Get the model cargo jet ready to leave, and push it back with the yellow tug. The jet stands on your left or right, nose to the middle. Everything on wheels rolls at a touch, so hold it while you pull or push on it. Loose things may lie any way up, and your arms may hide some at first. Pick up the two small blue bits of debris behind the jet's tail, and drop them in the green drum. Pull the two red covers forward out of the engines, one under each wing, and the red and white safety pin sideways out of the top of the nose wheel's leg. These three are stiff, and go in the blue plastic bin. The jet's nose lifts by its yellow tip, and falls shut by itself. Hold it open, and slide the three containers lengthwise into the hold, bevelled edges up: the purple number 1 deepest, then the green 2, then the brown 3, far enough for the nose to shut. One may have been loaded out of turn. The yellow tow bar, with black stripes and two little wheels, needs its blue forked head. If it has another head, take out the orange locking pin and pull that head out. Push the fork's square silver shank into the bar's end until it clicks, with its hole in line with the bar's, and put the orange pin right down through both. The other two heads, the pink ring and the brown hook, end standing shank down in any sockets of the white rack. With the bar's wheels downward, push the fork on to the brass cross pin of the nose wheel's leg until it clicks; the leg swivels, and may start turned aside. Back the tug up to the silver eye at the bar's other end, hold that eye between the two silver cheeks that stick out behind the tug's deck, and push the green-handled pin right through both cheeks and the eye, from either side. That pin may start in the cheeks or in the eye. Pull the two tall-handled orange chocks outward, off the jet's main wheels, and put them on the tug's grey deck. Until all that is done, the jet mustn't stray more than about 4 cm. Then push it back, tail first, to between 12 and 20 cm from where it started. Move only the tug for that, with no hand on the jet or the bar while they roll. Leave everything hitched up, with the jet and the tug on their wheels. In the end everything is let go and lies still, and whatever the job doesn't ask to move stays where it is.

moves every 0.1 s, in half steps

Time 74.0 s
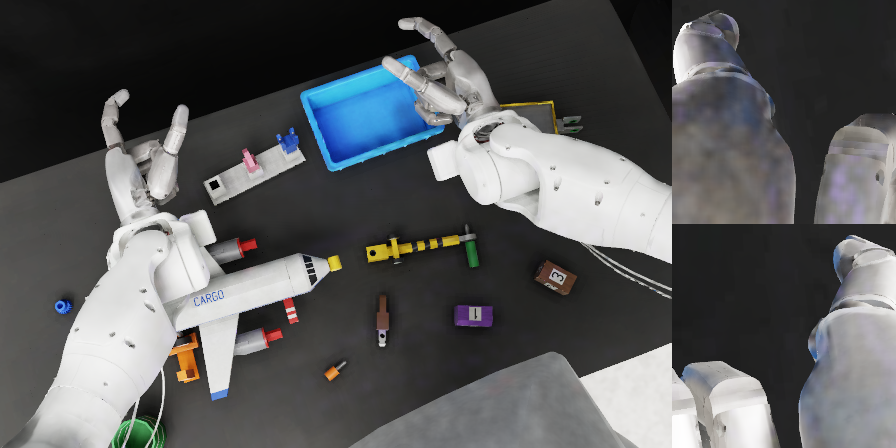C579 R518700352405493530479443420094e613660273 L440701330543501590420546538096e432653210

L491496496497500503500e493492495
L466488483490498509500e477474483
L430480465482494516500e459450465
L400472444476490520500e448434445
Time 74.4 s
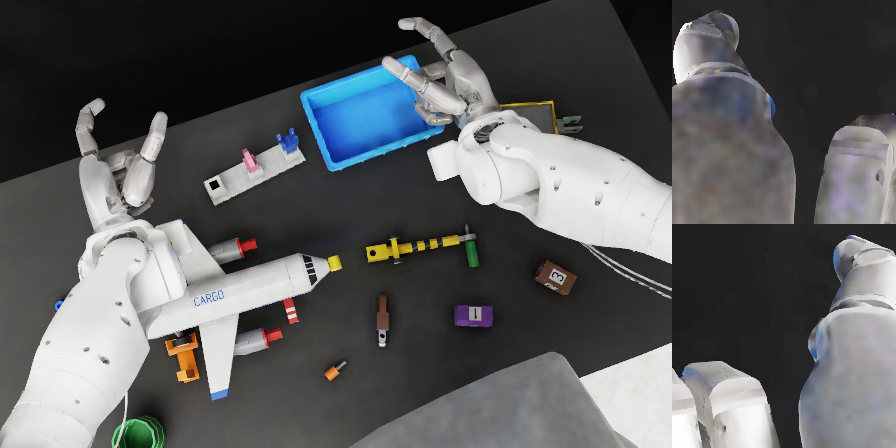C579 R518700352405493530479443420094e613660273 L430698324541515590415543531096e426646204

L384466420472484520500e447424425
L380466400471478518500e455426413
L387468393473474512500e466436407
L408474395477474508500e479450413
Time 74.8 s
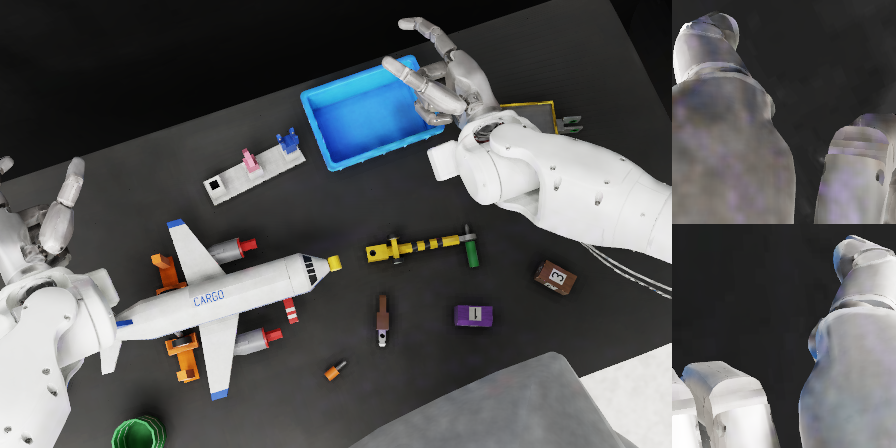C579 R518700352405493530479443420094e613660273 L407692303523538589408537508096e418632187

L433480412486480503500e490466428
L462488447493488501500e495482456
L485494480497494501500e498494484
L497498497
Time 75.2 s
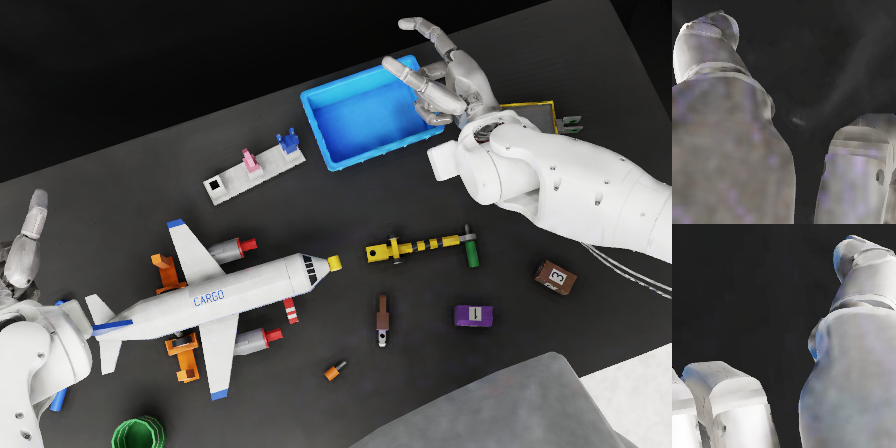C579 R518700352405493530479443420094e613660273 L401690293516543589407536499096e416628178

hold
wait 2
L489526480495500507500e501504494
L467592420483506523500e501512478
L455660346470514539500e503520458
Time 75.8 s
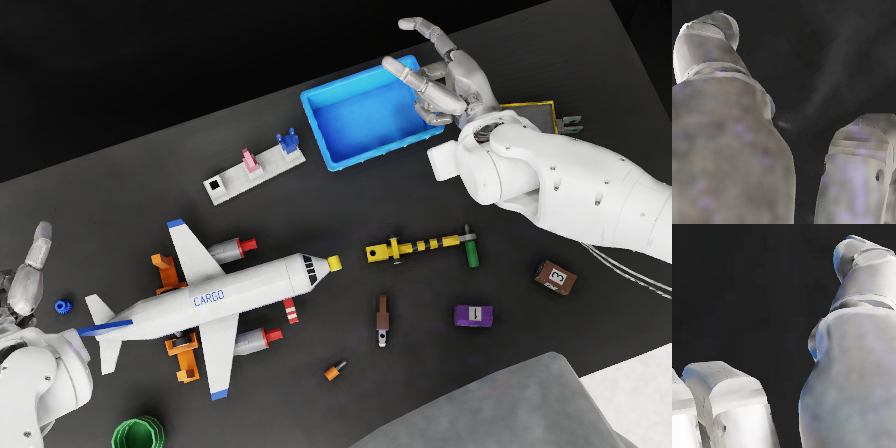C579 R518700352405493530479443420094e613660273 L396704281513553584403524500096e416630175

L465688289459524545500e505520448
L492676261455536539500e506514446
L514634282460538528500e508506451
L517578355474526515500e505502469
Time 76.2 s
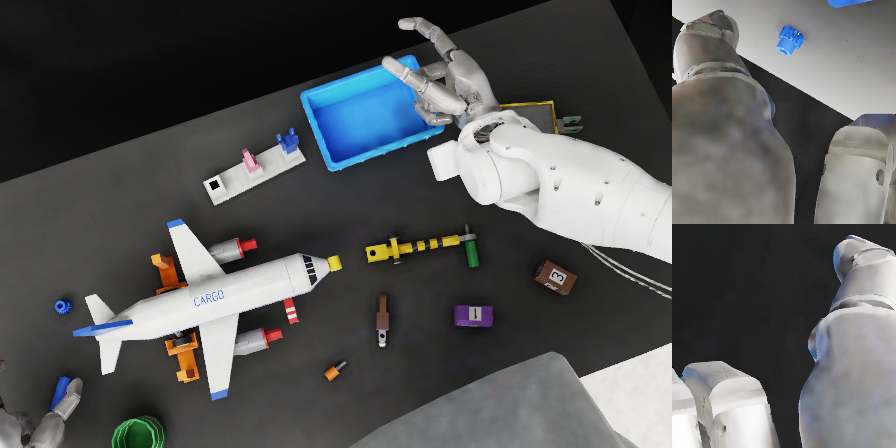C579 R518700352405493530479443420094e613660273 L395737236514578561402501521096e418633165

L509528445491508505500e502500490
L501504492
hold
hold
hold
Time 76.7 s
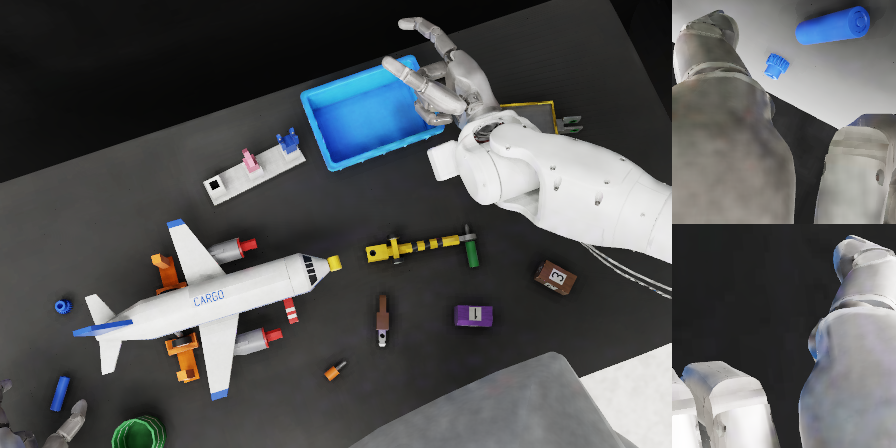C579 R518700352405493530479443420094e613660273 L396739231514580559403500523096e418633164

L503506503500500500460
L504512506500500500460
L504512506501500498468
L502510505501500498482
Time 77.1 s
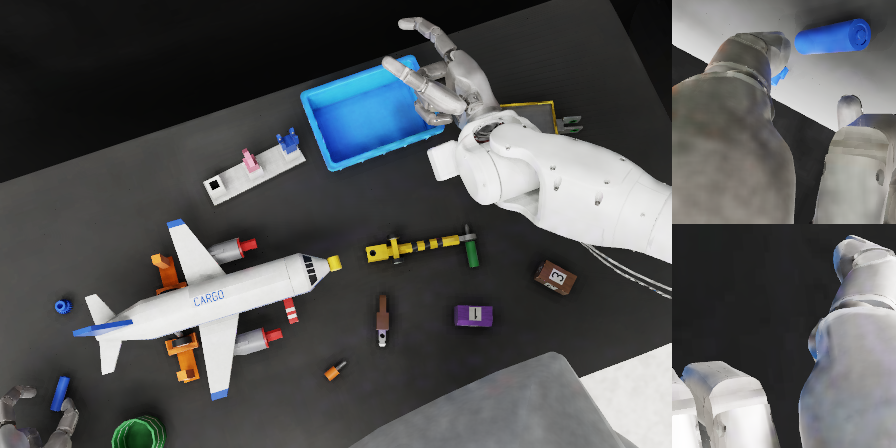C579 R518700352405493530479443420094e613660273 L396741232514579559403500523039e418634166

L502510505498500499495
L502510505
L503510503
L503506503
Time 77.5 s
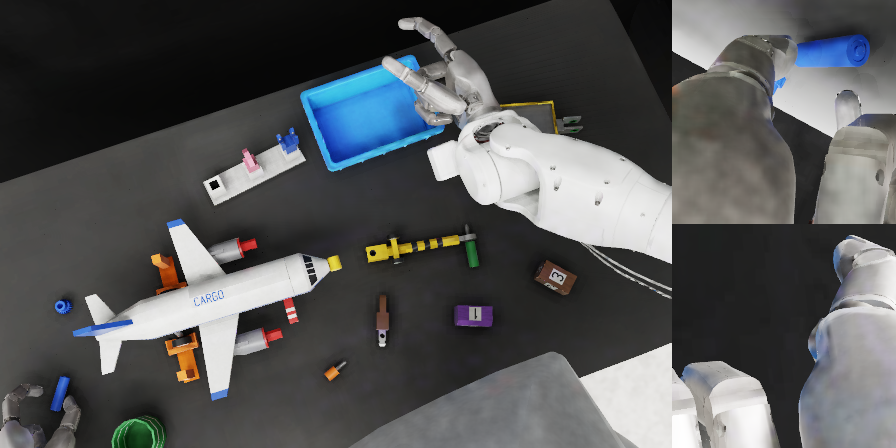C579 R518700352405493530479443420094e613660273 L397743233514580559403501523035e418636168

L501504503500500500491
L501506503500500500491
L501506503
L500506504
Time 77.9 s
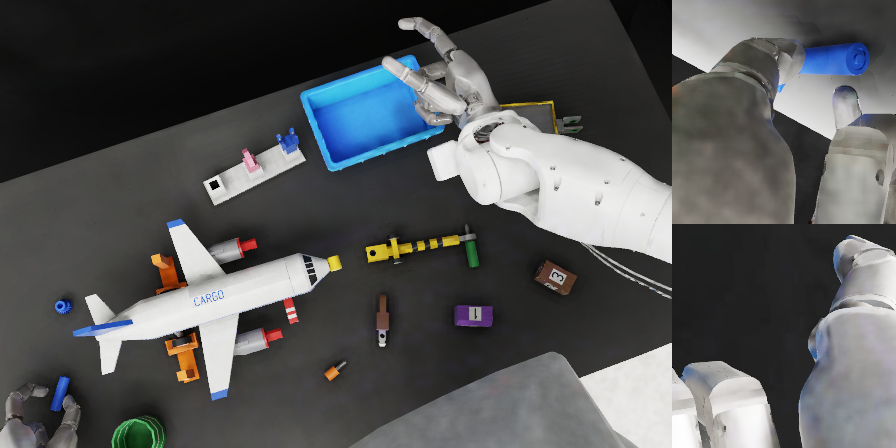C579 R518700352405493530479443420094e613660273 L397744234514580559403501522027e418637169

L500506504e502510494
L503506503e503510493
L502510494
L502506501
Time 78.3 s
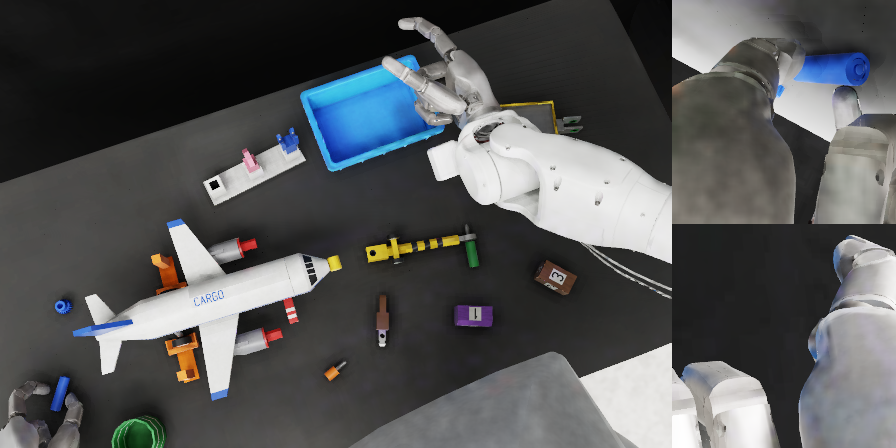C579 R518700352405493530479443420094e613660273 L397745234514580559403501523027e418638169

L501506503
L500506504
L500506504
L501504503502498501474
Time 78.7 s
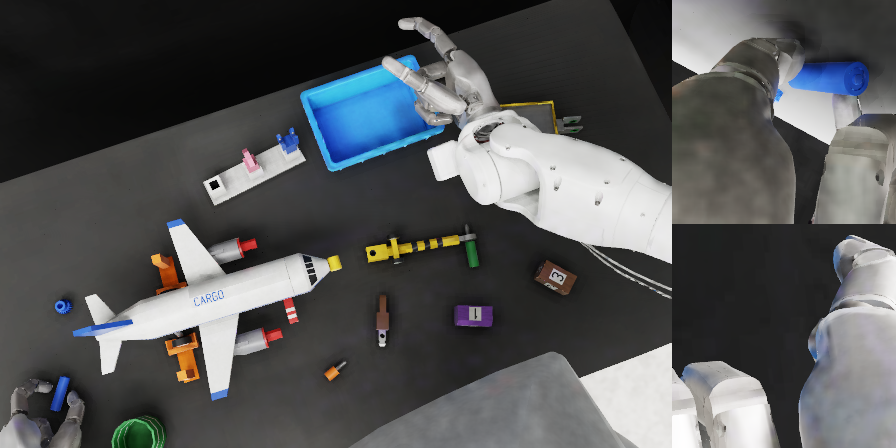C579 R518700352405493530479443420094e613660273 L397747235514580559402501522019e418639170

L502500501500498500474
L501500498500500500492
L498500499500500500492
L500500500500500500492
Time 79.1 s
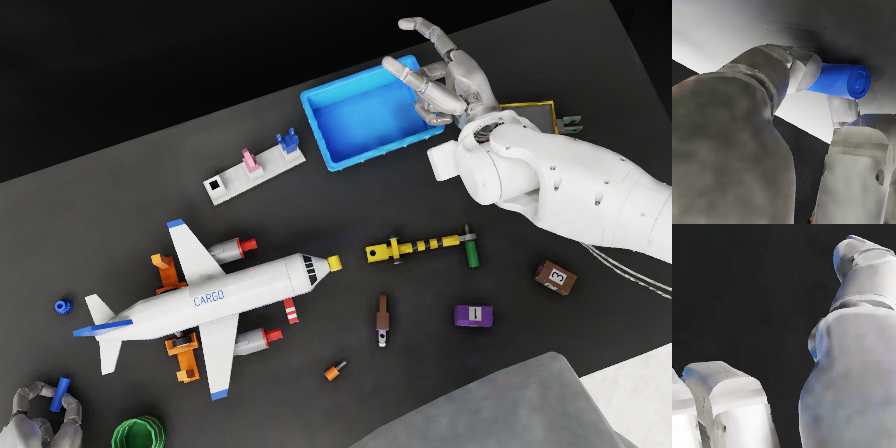C579 R518700352405493530479443420094e613660273 L397747235513579559402500522011e418639170

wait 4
L492492499e499494497
L471472496499492502492e497478486
L449448493498480504492e496462470
L439432485497474501492e500452454
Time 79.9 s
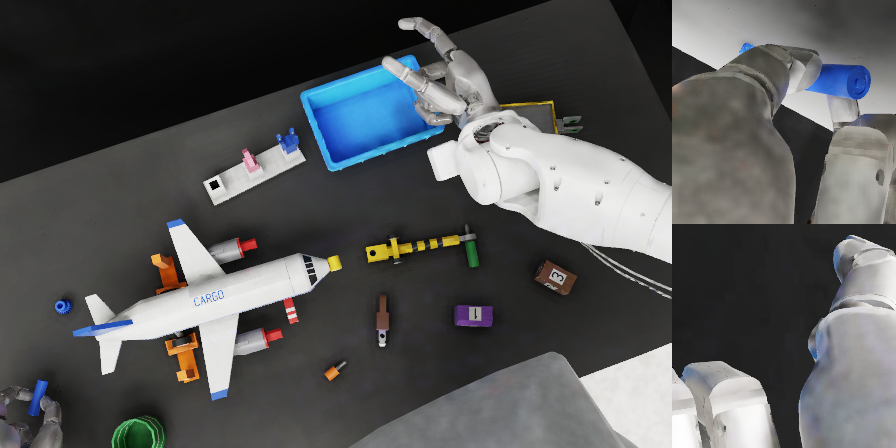C579 R518700352405493530479443420094e613660273 L390739233507580559401500512011e418634165

L442426477501468498492e506454440
L453430473504466495492e514464432
L470444469503468493492e519478432
L488460471502472490492e522490440
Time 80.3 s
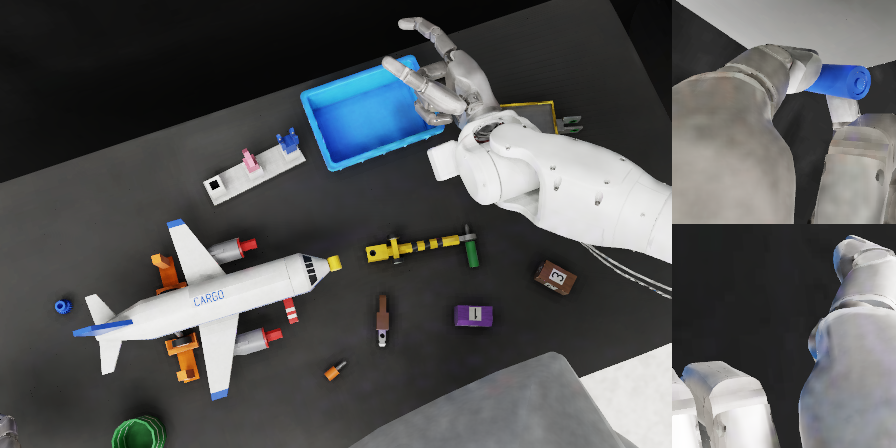C579 R518700352405493530479443420094e613660273 L382726227496580560401504488011e420627153

L498470484504478491492e520502448
L499474502507486494492e514508467
L498490504503494497492e505504489
hold
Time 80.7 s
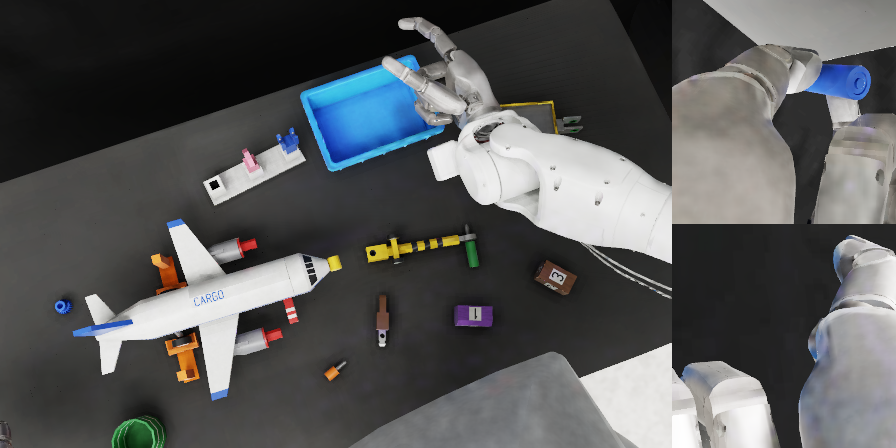C579 R518700352405493530479443420094e613660273 L382723227494578562402508480011e423628146

hold
hold
hold
L502500501e501500498
L507500503498504499492e501498498
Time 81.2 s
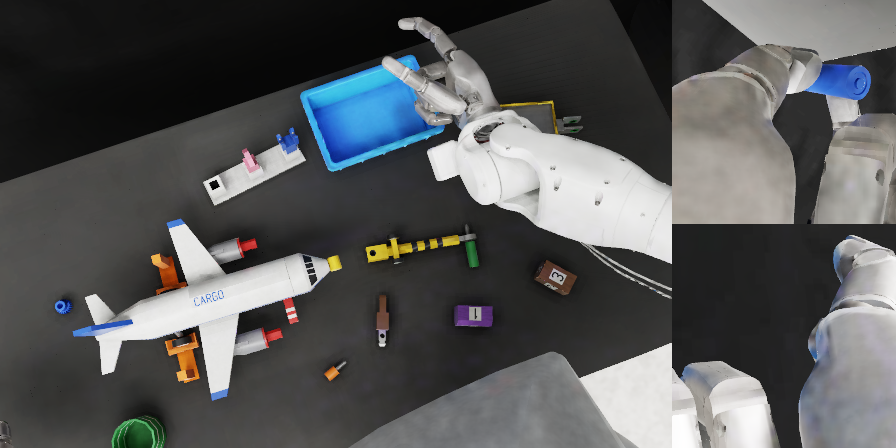C579 R518700352405493530479443420094e613660273 L383722227495579562402509481011e423628146

L515500506497510497492e501496498
L521502507495512496492e502494496
L529502508493516497492e502494496
L533500510491520496492e502492496
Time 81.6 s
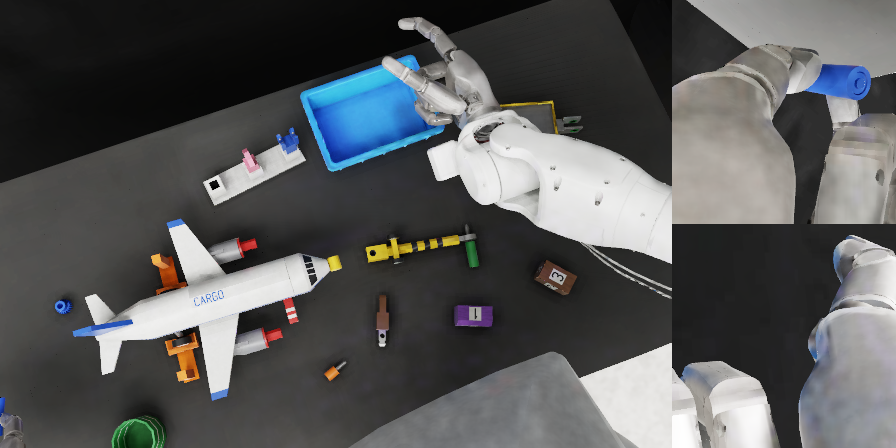C579 R518700352405493530479443420094e613660273 L388722229504581558401511491011e423626146

L538502508487522494492e502488496
L543502506485524494492e502488496
L544500504485526496492e502486496
L546500500481530498492e501484498
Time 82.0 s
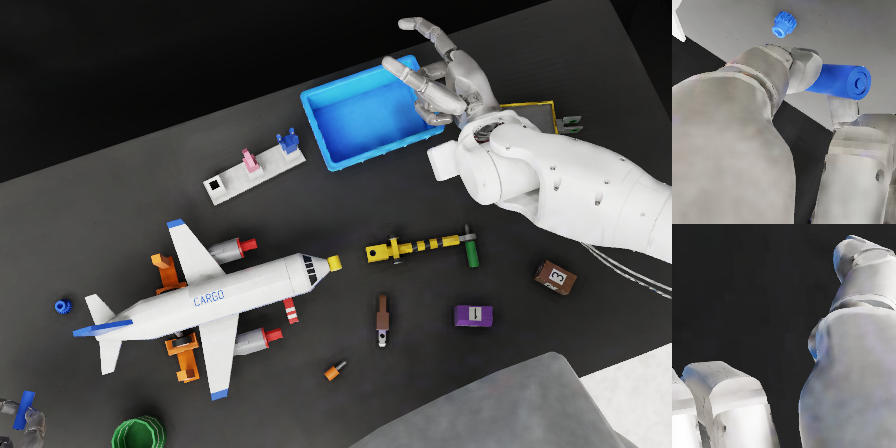C579 R518700352405493530479443420094e613660273 L397722232517587547401514510011e423623145

L547500496478532499492e500482500
L545500491476532500492e499482502
L545500487475534502492e499480502
L542498483473534506492e498480506
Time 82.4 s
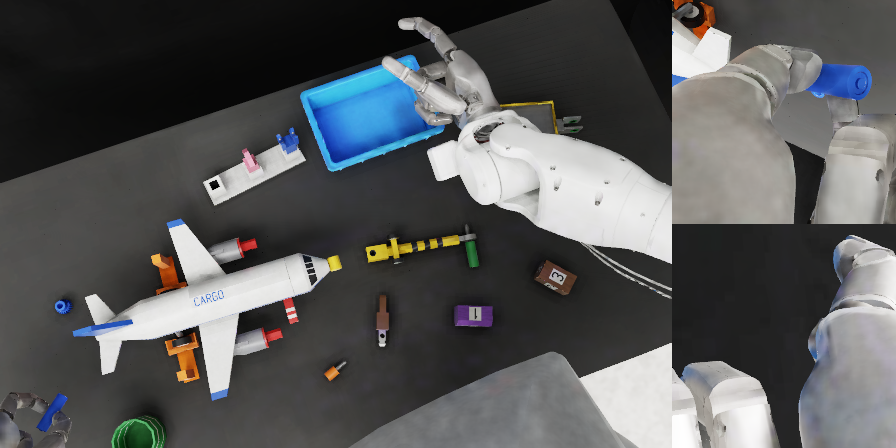C579 R518700352405493530479443420094e613660273 L407721231525594525407516532011e423619146

L539500480471534507492e499480508
L534498477470536509492e498480510
L528496475468536513492e497480512
L524496474468536514492e496480514
